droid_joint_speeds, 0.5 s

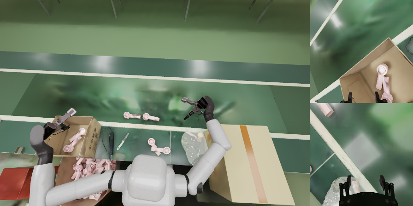R joints 90 43 -105 -55 38 48 73, 505 -305 136, -7 28 -96, 73 -64 -24, 71. L joints -62 112 53 -95 -15 39 -65, 326 651 340, 42 29 -86, -50 -71 -49, 57. Camera 72 -28 1256, 44 2 -90, 5 -100 0

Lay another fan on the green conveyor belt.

[0.00, 0.00, 0.00, 0.00, 0.00, 0.00, 0.00, 0.00, -0.02, -0.07, -0.04, -0.28, -0.20, 0.14, 0.27, 0.19]
